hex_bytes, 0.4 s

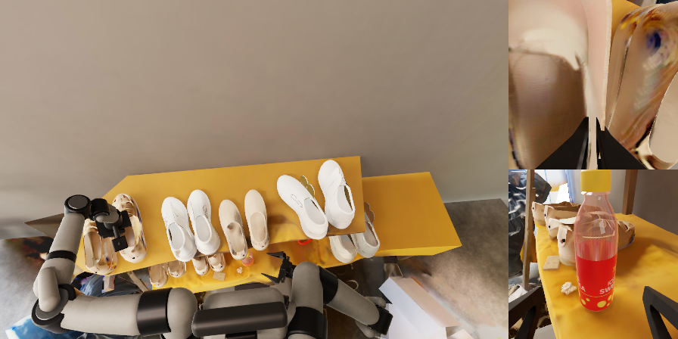R 24 1207 178, -95 9 29, 29 1 96, 83. L -529 966 250, -26 94 -22, -83 -33 -45, 6. Camera 1313, -2 88 47, 100 2 0

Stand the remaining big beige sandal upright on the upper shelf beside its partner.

80080080080080080014F7F47F18748018017FCFFF
